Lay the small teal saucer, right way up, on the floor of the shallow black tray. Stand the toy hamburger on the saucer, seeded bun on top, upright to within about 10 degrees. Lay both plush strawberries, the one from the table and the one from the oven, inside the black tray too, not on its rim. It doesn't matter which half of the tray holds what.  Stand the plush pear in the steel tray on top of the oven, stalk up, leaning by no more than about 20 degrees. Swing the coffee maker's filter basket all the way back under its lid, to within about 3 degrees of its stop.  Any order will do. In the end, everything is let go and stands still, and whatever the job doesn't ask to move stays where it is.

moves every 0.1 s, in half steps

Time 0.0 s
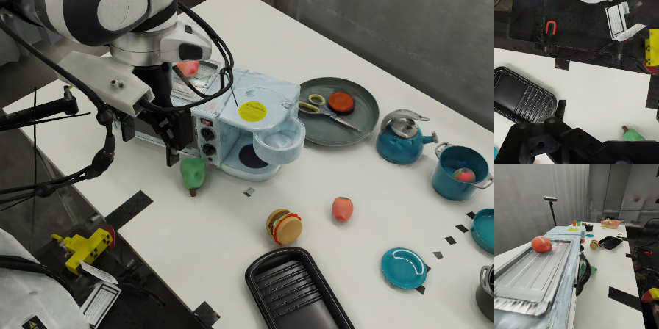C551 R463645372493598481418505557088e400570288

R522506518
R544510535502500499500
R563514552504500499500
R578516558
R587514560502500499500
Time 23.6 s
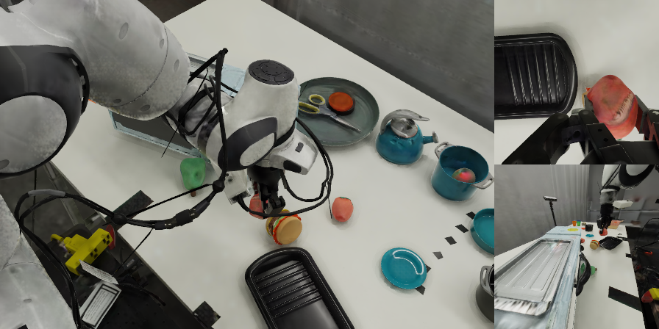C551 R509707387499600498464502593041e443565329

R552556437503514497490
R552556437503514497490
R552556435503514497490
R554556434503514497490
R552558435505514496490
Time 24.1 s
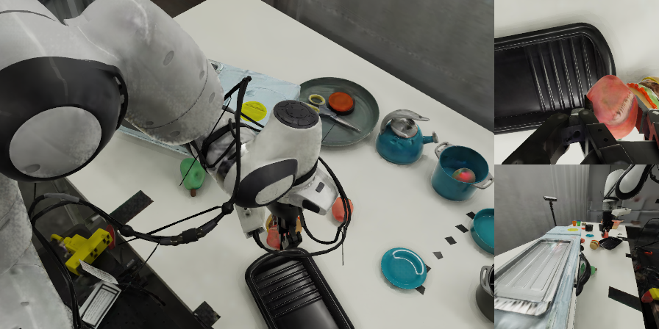C551 R518717375499600498474502597041e451568332

R550558437505514496490
R542564452506510498490
R533566465504508499490
R524552482504504499490
R519548494
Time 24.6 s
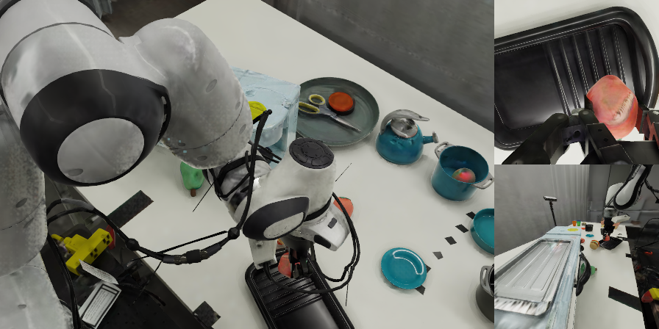C551 R524728366499600497480502598041e460573335

R515542502
R513538502506500498490
R511534501506500498490
R509530502506500498490
R509526502506500498490
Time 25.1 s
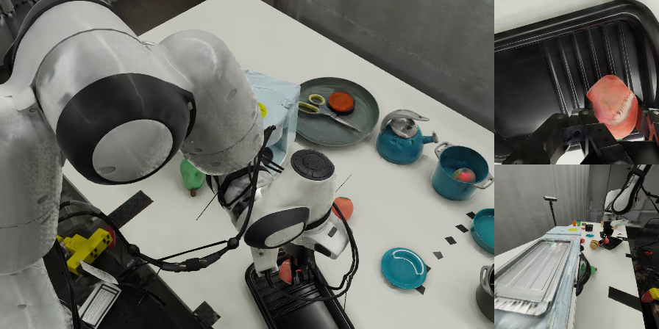C551 R525734366499600497480502598041e465576338

R507524504505500496490
R507522504505500496490
R506522505506500498490
R506516505
R506510505506500498490
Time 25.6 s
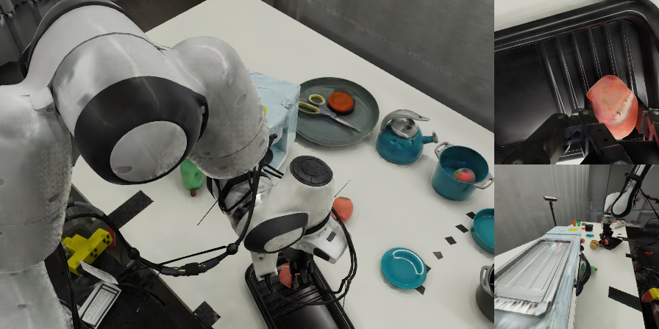C551 R525738366499600497480503598041e467579339

R507506504506500498490
R507502502506500498490
R507500502506500498490
R505500503506500498490
R504502501
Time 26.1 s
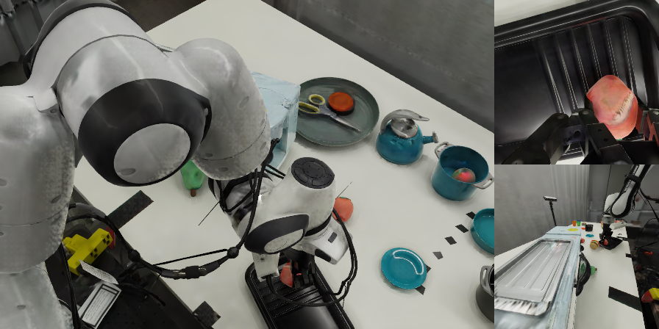C551 R526738367499600499480501598041e468579339

hold
hold
hold
R496500501
R496498501
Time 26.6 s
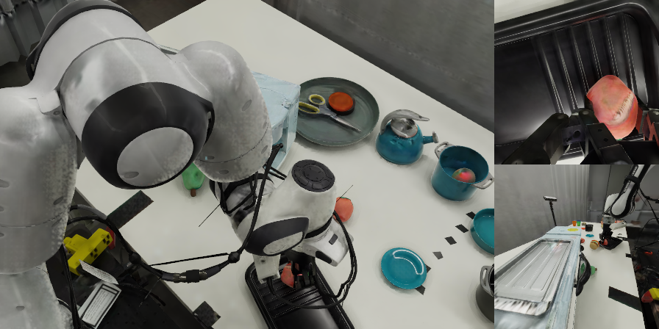C551 R526738367500600500480500598041e469579339

hold
hold
hold
R498498499500502500520
R498496499499502498520
R498496499499500498520
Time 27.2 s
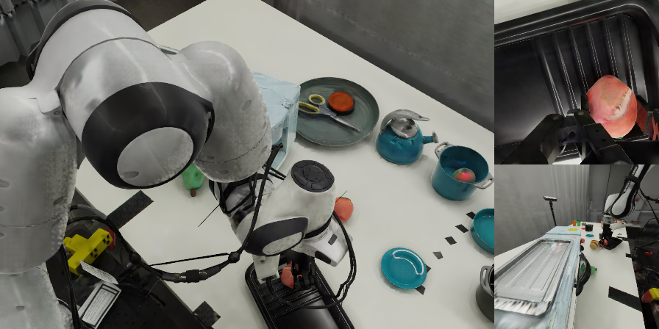C551 R526739367500600500480500598053e468579339

R498496499500500500512
R500460500
R501424504
R509406516500502500500
R516398527498504501500
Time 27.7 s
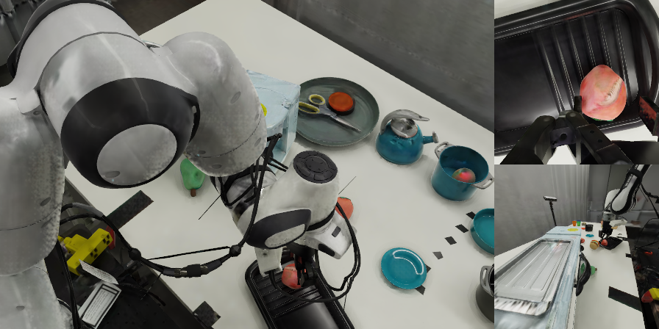C551 R527731369501600501481499598060e465576337

R522412539498508501500
R532428551497510503500
R542452557497510503500
R549470561495510504500
R554490563495510504500
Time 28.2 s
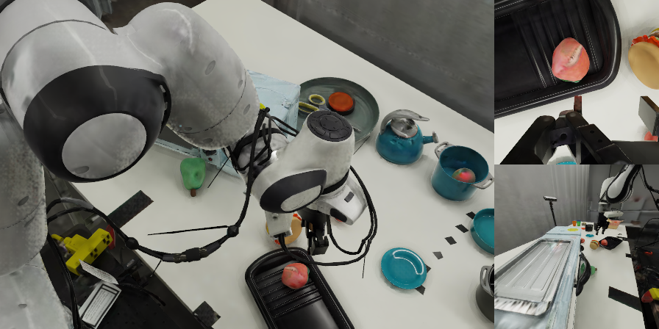C551 R533719379501600503485498599060e460573336

R560508568495510504500
R565522571493512504500
R565532573493512504500
R568534574493512504500
R568534574492510502500
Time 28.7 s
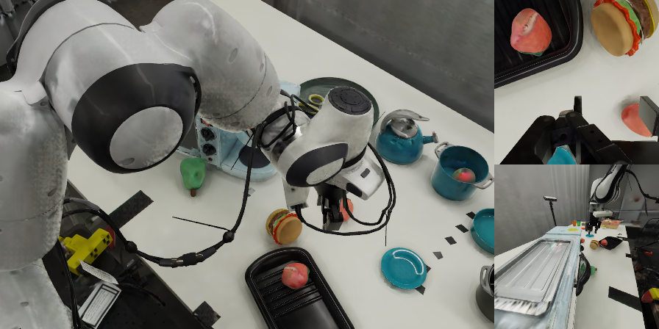C551 R542719392501600502491498600060e465579342

R567532570494510502500
R560530562494510502500
R553526551495508504500
R539522532493506504500
R533520526493506504500
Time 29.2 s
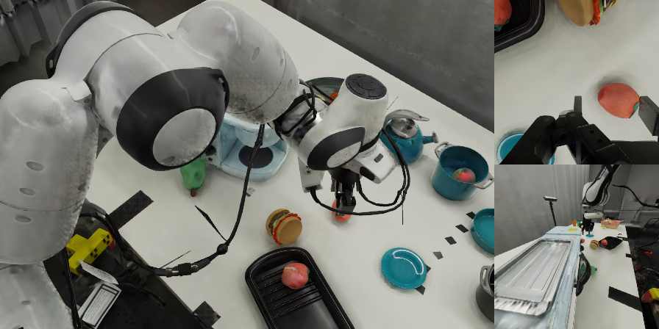C551 R550722403501600502495498600060e471586348

R530518523495506504500
R527516521494506502500
R522516518494506502500
R520516517495506504500
R519516515495504504500
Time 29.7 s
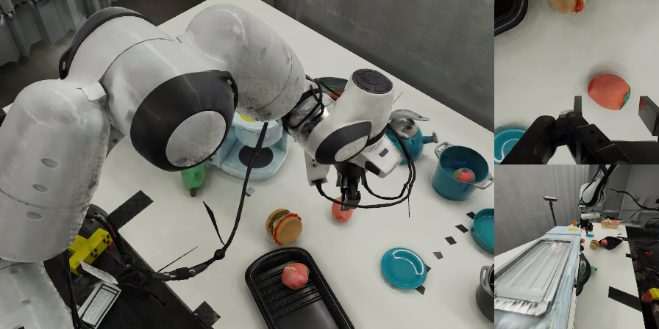C551 R553723407501600502497498600060e473589351

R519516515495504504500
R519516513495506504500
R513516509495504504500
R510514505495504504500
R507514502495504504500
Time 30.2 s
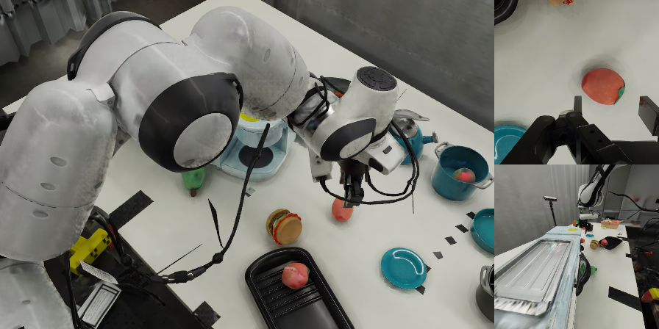C551 R555723409501600502497498600060e474591352

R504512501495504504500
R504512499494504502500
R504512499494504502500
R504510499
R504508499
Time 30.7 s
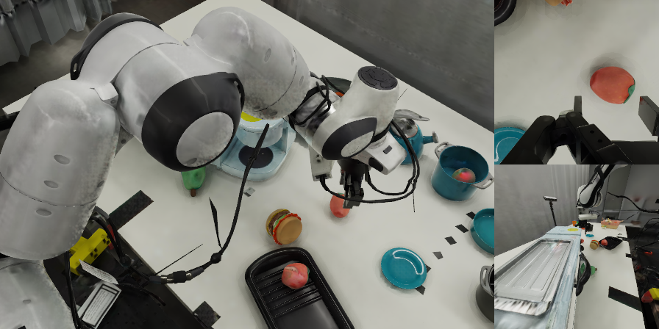C551 R555724409500600501499499600060e475592353

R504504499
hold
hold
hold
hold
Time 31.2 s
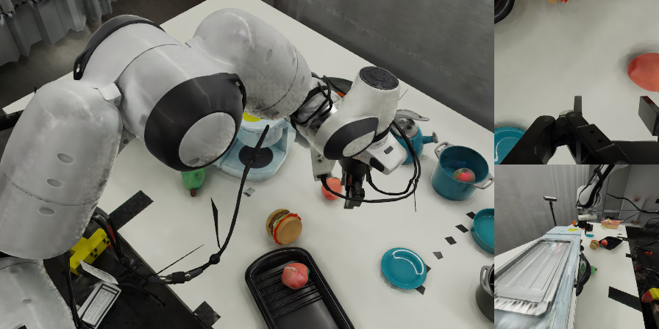C551 R556725409500600500500500600060e475593354

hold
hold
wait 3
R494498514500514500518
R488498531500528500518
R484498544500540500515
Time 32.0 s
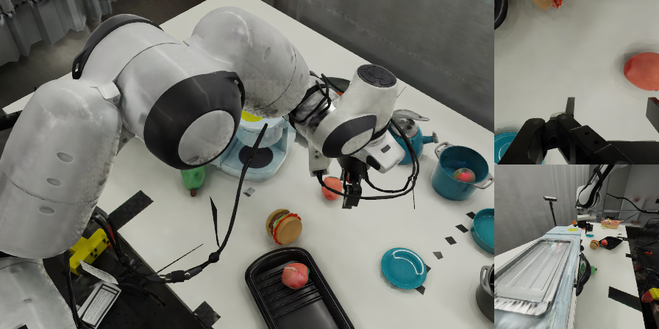C551 R555725411501600499508500600076e474593354

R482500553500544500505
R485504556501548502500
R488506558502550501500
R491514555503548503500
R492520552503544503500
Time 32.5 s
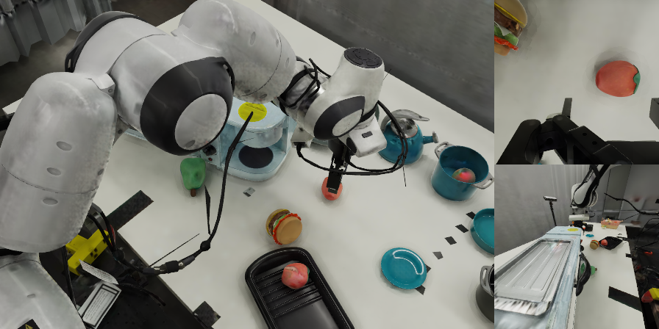C551 R551724420501600498536501593078e472595359

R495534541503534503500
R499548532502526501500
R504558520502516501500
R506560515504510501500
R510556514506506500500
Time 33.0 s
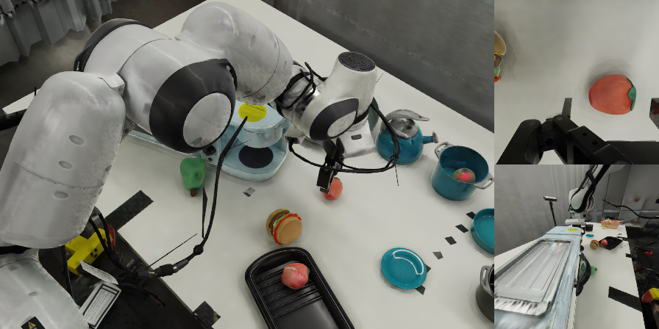C551 R549731423500600497547503588078e472600363

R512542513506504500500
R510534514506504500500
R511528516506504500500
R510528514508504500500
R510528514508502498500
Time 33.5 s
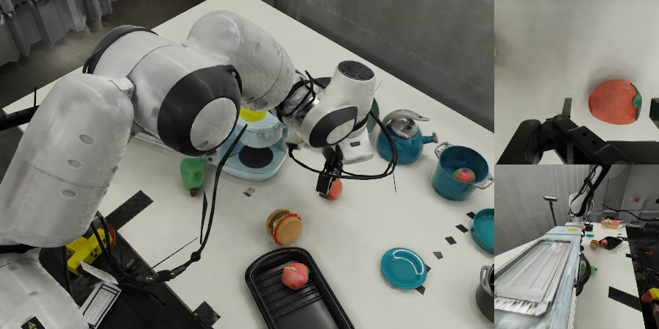C551 R550736423500600497548503588078e473603365

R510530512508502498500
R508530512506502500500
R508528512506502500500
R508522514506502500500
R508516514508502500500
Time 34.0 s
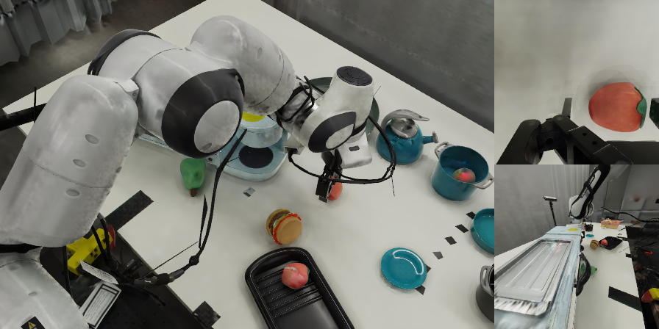C551 R550739423500600496548503588078e474605366

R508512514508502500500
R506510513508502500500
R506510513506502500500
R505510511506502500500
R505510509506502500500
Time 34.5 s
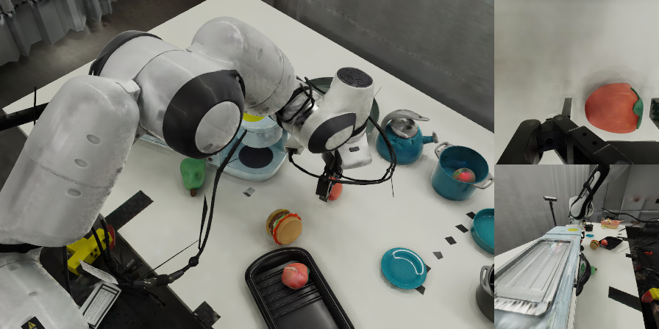C551 R550740424500600498549502587078e474606366

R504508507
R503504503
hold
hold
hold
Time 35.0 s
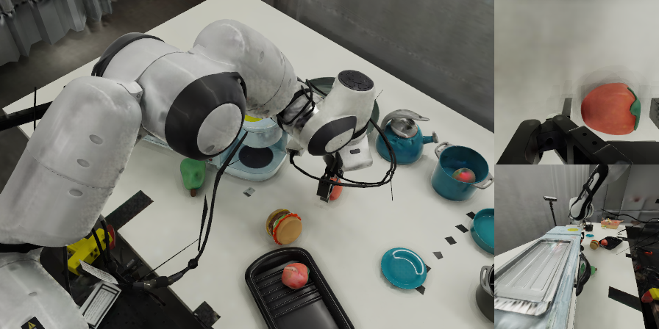C551 R551741425500600500549500587078e475606366

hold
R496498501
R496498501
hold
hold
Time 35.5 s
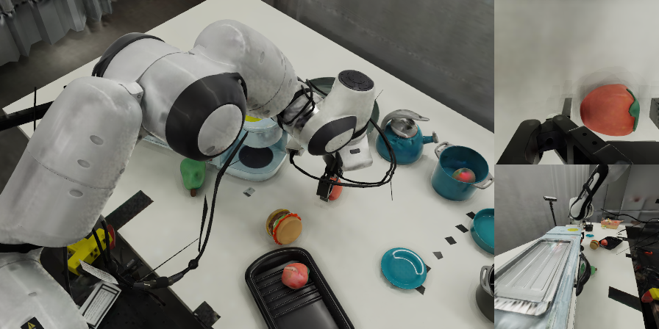C551 R551741425500600500549500587078e475606366

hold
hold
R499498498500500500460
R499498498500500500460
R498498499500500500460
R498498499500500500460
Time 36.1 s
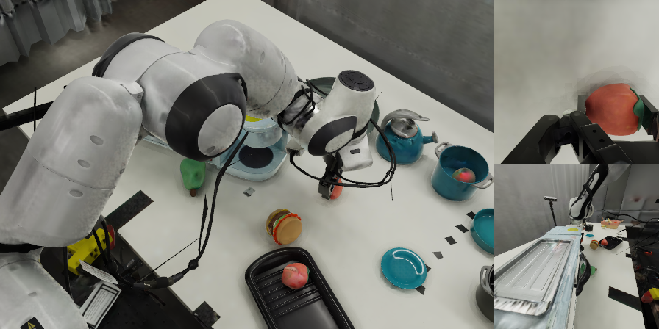C551 R551741425500600500549500587049e475606366

R498498499500500500460
R498498499500500500460
R498498499500500500460
R498498499500500500460
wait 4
R498458499
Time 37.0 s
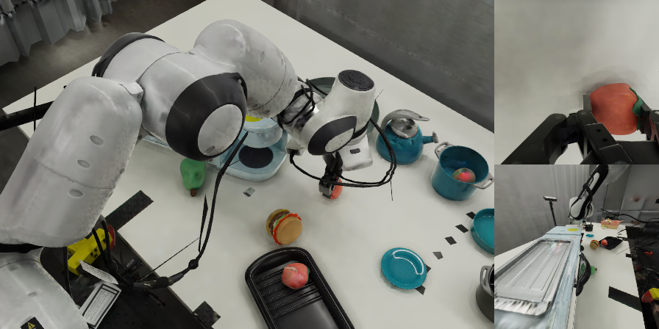C551 R551740425500600500549500587044e475605366

R497418497500498500490
R496376495498490501490
R493348490496482501490
R483360472494476502490
R476382453494474502490
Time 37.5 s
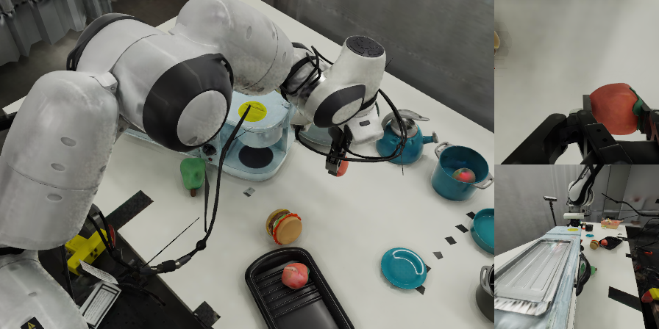C551 R551719427500600503542497591044e470595361

R462432428494476500490
R454470409494476500490
R447494397492478500490
R447502397495478497490
R448500401497480497490
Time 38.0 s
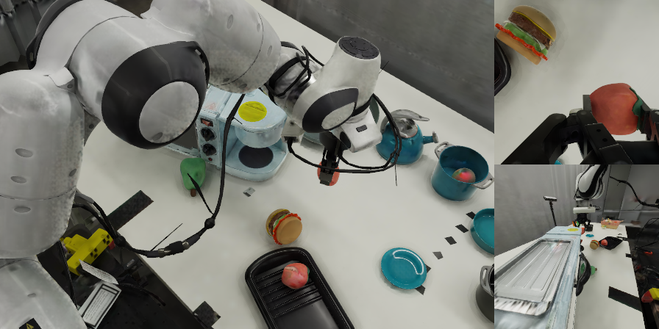C551 R543713413498600501529500596044e464584352

R448494403497480497490
R449490405497478497490
R451488406498478494490
R451488406498478494490
R451488406499480496490
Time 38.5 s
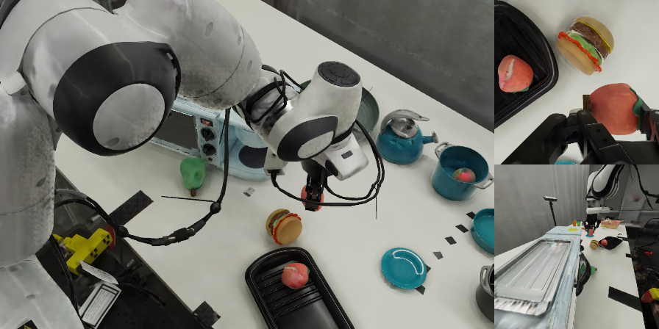C551 R533714397498600500517500599044e459575344

R453488405499480496490
R456488407499480496490
R458488406498480494490
R458486408500480494490
R458486408500480494490
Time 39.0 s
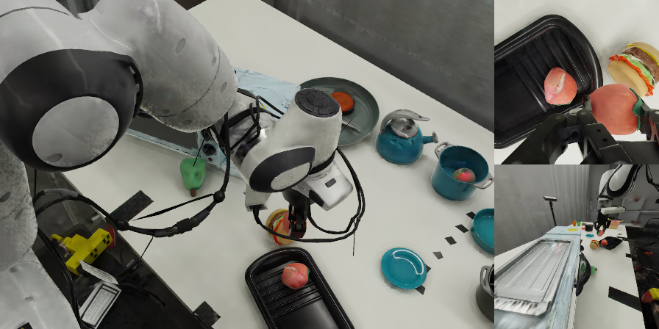C551 R523714381498600500505500600044e452569335

R459486410501480496490
R461484409501480496490
R461484411500480494490
R469496424500480494490
R474510435500480494490
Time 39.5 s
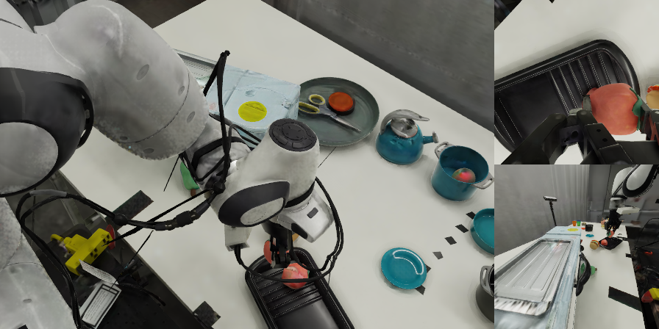C551 R513715365498600500492500600044e446566327

R489536455501480496490
R502558472501480496490
R513572486499484496490
R522580496499490496490
R525570501499494498490
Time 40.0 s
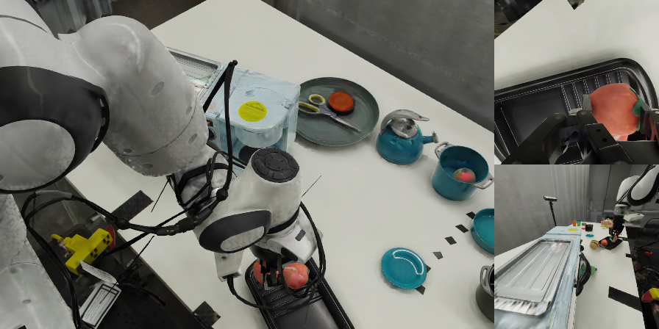C551 R509724360499600500482500598044e449567329

R526564505
R529554506
R531546507
R532540509
R532536509
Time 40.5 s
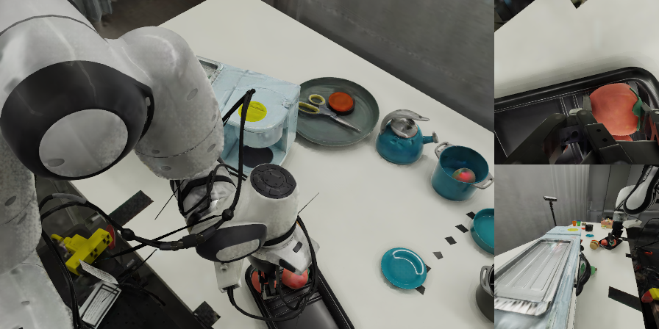C551 R509732359499600500480500598044e456571334

R532532509
R529530508
R529530508
R527530507
R525526507
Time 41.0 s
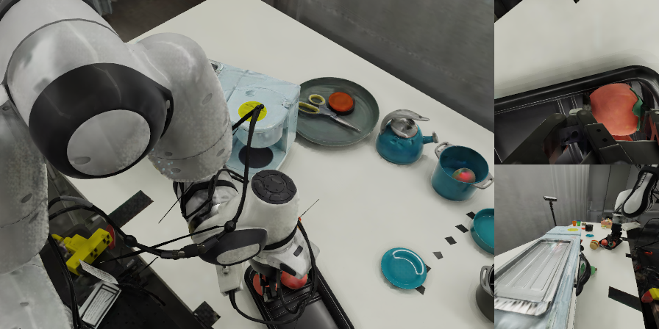C551 R510736360499600500480500598044e460573337

R525520507
R525514507
R525512507
R525510507
R525510507
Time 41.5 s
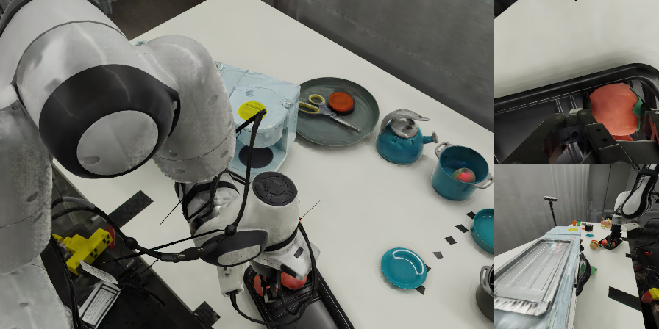C551 R510737360499600500480500598044e461574338

R523508506
R516508504
R509504503
hold
hold
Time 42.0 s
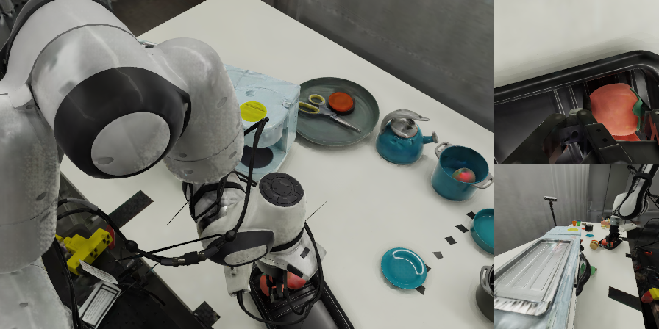C551 R513739361500600500481500598044e463576339

R498496501
R496496499
R496496499
R496496499
R498496499
R498496499
R498496499
R498496499
R498496499500500500516
R498496499500500500516
R498496499500500500516
